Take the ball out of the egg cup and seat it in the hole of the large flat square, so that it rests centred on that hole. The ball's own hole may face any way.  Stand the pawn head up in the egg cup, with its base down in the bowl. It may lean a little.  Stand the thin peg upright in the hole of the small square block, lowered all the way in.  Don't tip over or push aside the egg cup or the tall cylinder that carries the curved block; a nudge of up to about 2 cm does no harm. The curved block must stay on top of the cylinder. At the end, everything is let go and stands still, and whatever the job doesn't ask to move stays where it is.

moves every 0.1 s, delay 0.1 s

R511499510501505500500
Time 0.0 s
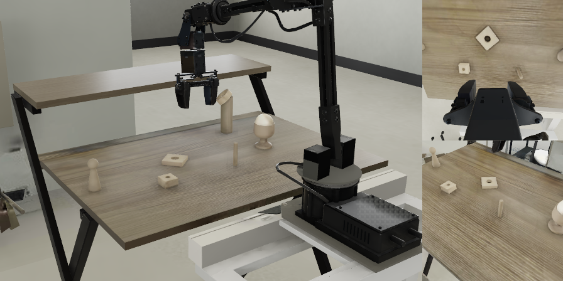C520 R494583520506598483421495439056

R522499519503508499500
R529499525504513499500
R530498526504516500500
R523498519504512500500
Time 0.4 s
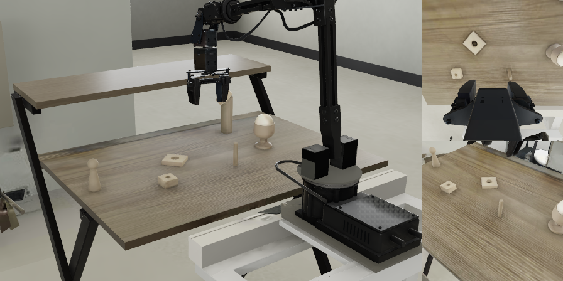C520 R501583528503599484414495449056

R523499518505513499500
R526500522505517498500
R530501524505521498500
R531503525506522499500
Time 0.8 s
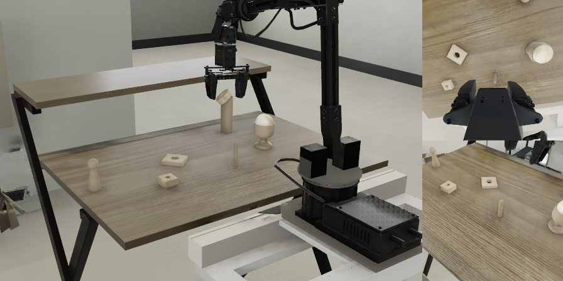C520 R510582536500599489406497466056

R530504525506520499500
R530506524505520498500
R520505516503514498500
R518510514501511498500
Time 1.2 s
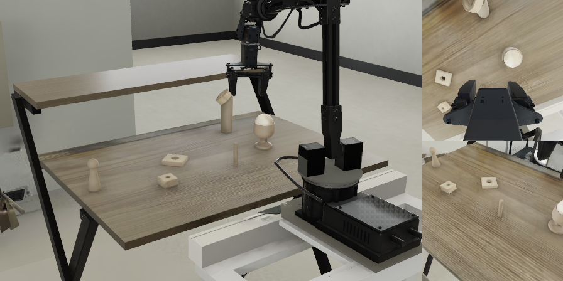C520 R522584545498600496400498491056

R519512516502511499500
R520513516502511499500
R517509513502510498500
R510510508501506498500
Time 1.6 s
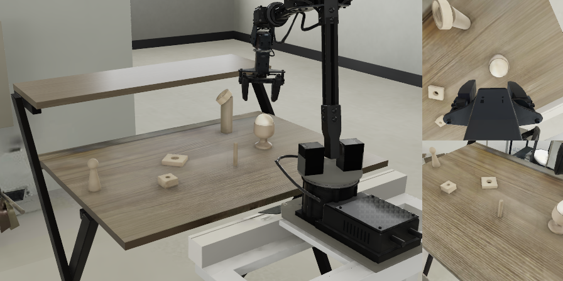C520 R528588550498600497400498503056

R505512505501503499500
R504512503
R503510501
R503508502
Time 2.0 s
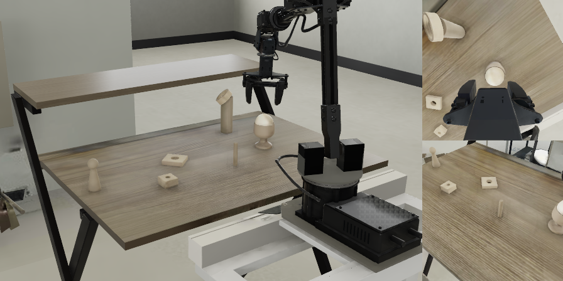C520 R530591553498600501400498506056

R503509501
R502509501
R503510500
R502507500499501499500
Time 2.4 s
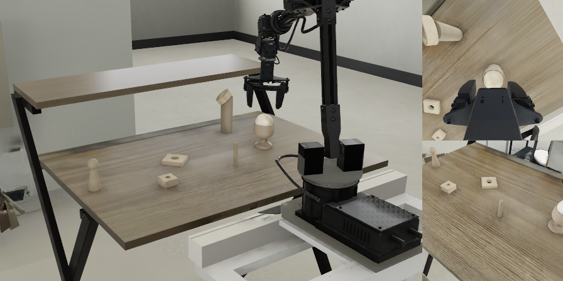C520 R531593554498600501400498507056

R501504499
R501502499
hold
hold
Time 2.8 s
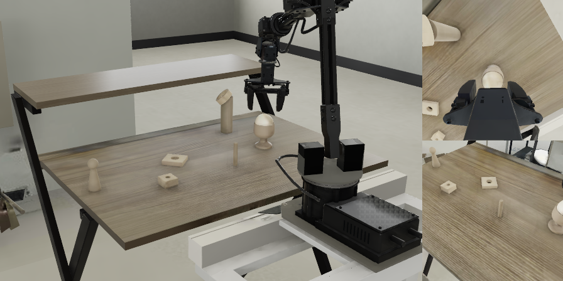C520 R531595554498600500400498508056

R501507500
R501511500
R500512499
R500509499
R500507499
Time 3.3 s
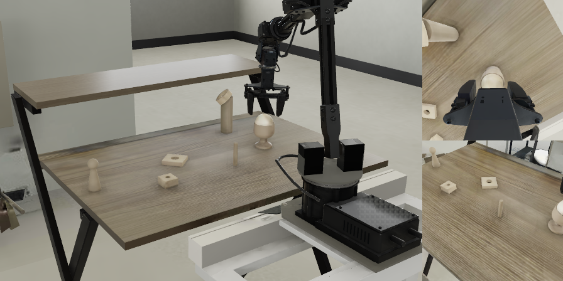C520 R531598554498600500400498508056

R500507499
R500509499
R500506500
R500504500
